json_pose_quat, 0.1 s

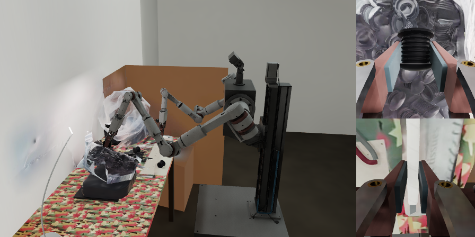R 574 -313 39, 9 4 -100, -11 -99 -5, 12. L 776 267 217, 43 -4 -90, -8 -100 0, 30. Base. Head 0 46. Camera 182 1813 955, 12 -93 -34, -99 -13 0
{"right": {"position": [0.574, -0.313, 0.039], "rotation": [0.020, -0.997, 0.055, -0.042], "gripper": 0.012}, "left": {"position": [0.776, 0.267, 0.217], "rotation": [0.010, 0.974, -0.040, 0.222], "gripper": 0.030}, "base": [0.000, 0.000, 0.000], "head": [0.000, 0.798]}

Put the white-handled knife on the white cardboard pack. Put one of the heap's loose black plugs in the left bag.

{"right": {"position": [0.573, -0.315, 0.031], "rotation": [0.021, -0.997, 0.055, -0.041], "gripper": 0.025}, "left": {"position": [0.797, 0.310, 0.223], "rotation": [-0.010, 0.973, 0.045, 0.225], "gripper": 0.000}}
